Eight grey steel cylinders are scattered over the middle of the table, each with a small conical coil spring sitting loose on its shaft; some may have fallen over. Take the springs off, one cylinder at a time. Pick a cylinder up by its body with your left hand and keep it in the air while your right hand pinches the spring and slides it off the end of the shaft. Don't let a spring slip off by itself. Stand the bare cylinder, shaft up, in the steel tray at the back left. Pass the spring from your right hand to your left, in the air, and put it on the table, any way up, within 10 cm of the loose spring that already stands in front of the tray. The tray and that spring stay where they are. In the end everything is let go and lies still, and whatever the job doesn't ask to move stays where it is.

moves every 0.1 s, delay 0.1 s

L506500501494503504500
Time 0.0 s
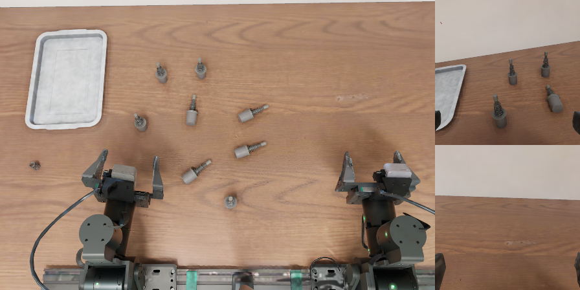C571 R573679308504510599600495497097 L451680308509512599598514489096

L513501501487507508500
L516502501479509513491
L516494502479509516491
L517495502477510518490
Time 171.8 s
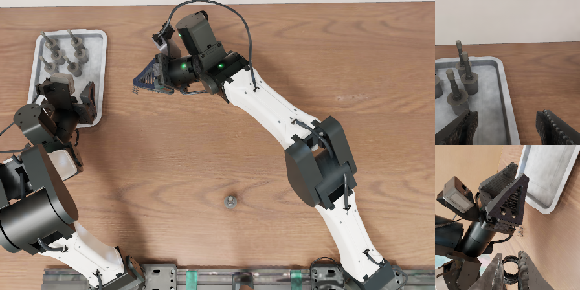C571 R450679349408539496537589525014 L415695357515526595599498485042

L555471443502522503500
L556472443503522503500
L558474451504523503500
L561476460504523503500
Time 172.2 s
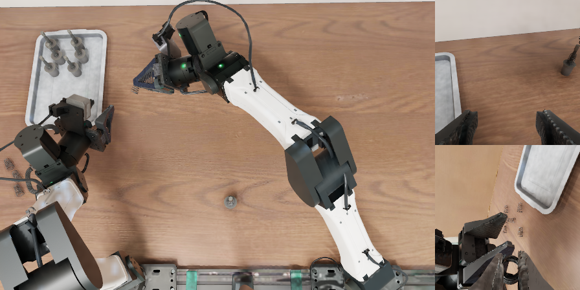C571 R450679349408539496537589526014 L433686337535529589593496464042

L544483488503515502500
L525488512503507502500
L508496516
L499495512
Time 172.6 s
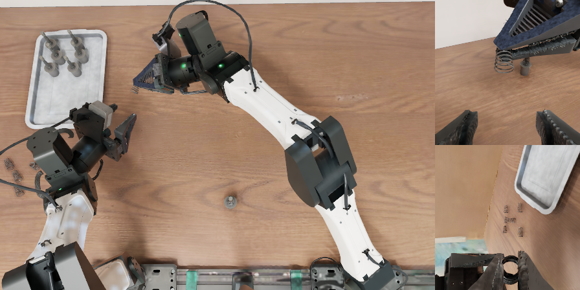C571 R450679349408539496537589526014 L445683334547528584588498452042

L497493507502498501500
L497492505503498501500
L498492505503499501500
L498494504
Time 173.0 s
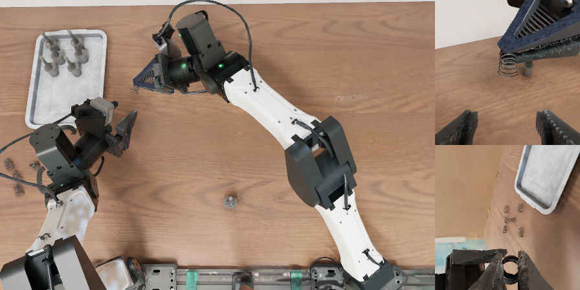C571 R450679349408539496537589526014 L445683336545528585588498453042

L499495503
L499495503
L499495503
L499495503
L499495503
L499495503
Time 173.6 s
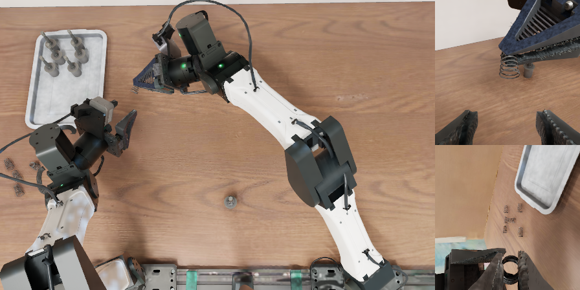C571 R450679349408539496537589526014 L445683336545528585588498453042

L499496503
L499496502
L499497502
L499498502
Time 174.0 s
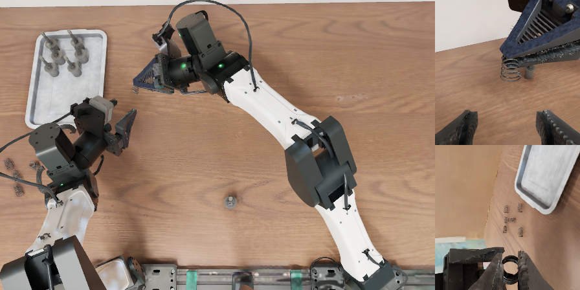C571 R450679349408539496537589526014 L445682337545527585588499453042

L499498502
L499498501
L499498501
L499497501
L499497501
L499497501
L499497501
L499497501
L499498501
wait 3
L506497511
L512495522
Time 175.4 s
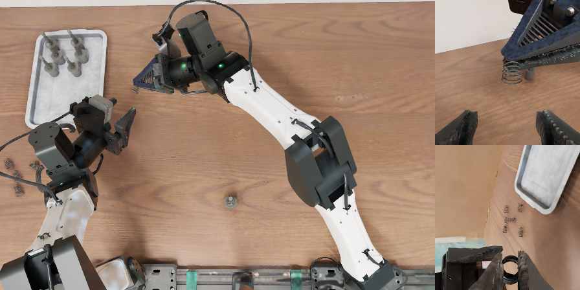C571 R450679349408539496537589526014 L445682337545527585588499453042

L516495527
L515498525
L508502514499497500500
L501504506498497500500
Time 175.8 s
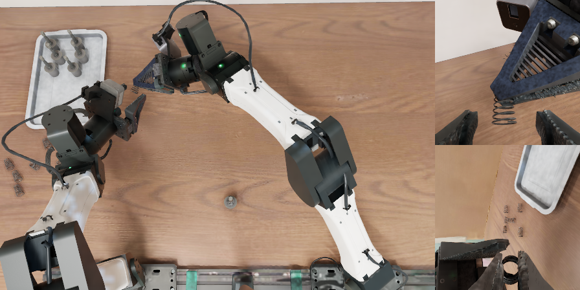C571 R450679349408539496537589526014 L451679345547526584587500451042

L498504502498497500500
L499504501
L500503500
L500503500
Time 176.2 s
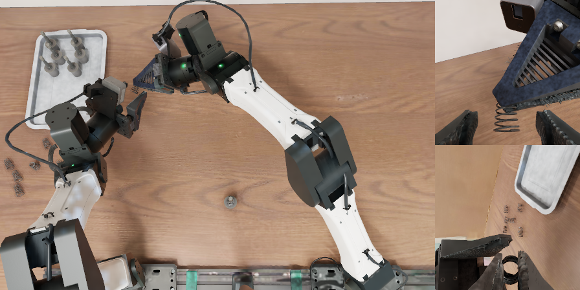C571 R450679349408539496537589526014 L450680346545527585588500453042

L500503500
L500503500
L501503500
L501503500
L500503500
L501503500
L501503500
L501503500
L501503500
L500501500500500500483
L500500501500500500483
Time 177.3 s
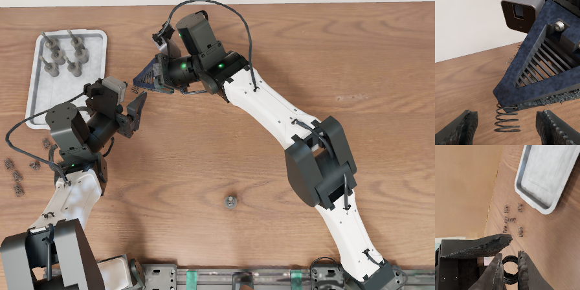C571 R450679349408539496537589526014 L450680346545527585588500453038

L500499501500500500476
L500499501500500500484
L500500501500500500492
L500500501500500500493
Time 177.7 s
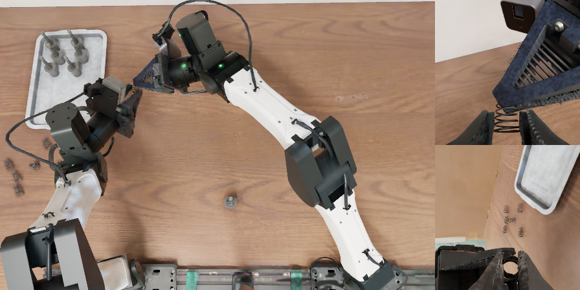C571 R450679349408539496537589526014 L450680346545527585588500453017

R500500500500500500537 L500500501500500500493
R500500500500500500537
R500500500500500500523 L494508483500501500490
L489516465501502500490
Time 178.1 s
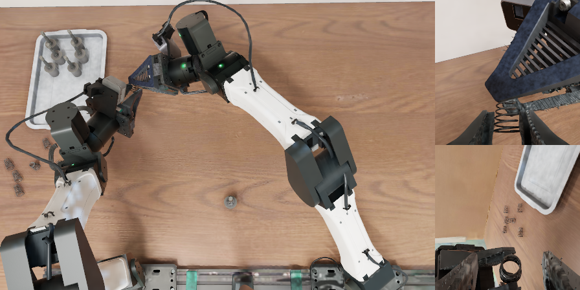C571 R450679349408539496537589526049 L450680346545527585588500453017

R518474504501499503494 L471526450497491501490
R535449508503498506494 L458528445495481502490
R554447506506497505489 L450524445493473500490
R569444505511498504492 L446526445491467498490
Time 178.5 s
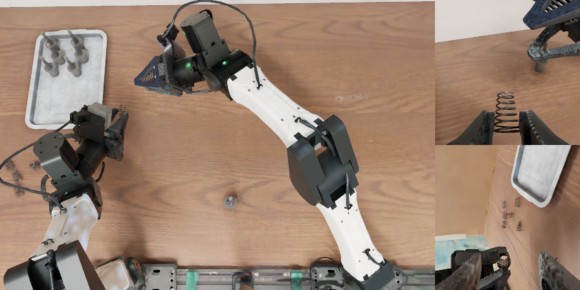C571 R455679349409540494538590522042 L440687333533530589594498466017

R573457492520499499500 L445527445491465498490
R570479481525499494500 L444527445491464499490
R569495472529498491500 L444528445491465501490
R570502469531497490500 L444528445491466503490
